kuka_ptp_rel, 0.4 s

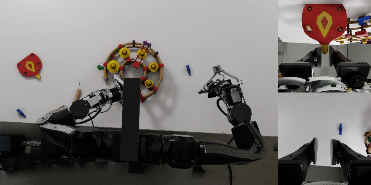R joints 7 67 -22 100 66 2 -53, 287 -306 148, 45 11 -89, -25 97 0, 25. L joints -18 -41 62 106 -31 -10 16, 243 8 117, 40 -77 -49, 89 46 1, 16. Camera 10 -17 1560, 15 1 -99, 7 -100 0

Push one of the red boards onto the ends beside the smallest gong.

R: GRIP(25.5)
L: PTP_REL {A1 -0.47, A2 0.91, A3 0.08, A4 -0.39, A5 -0.05, A6 0.08, A7 0.65}
L: GRIP(0.0)
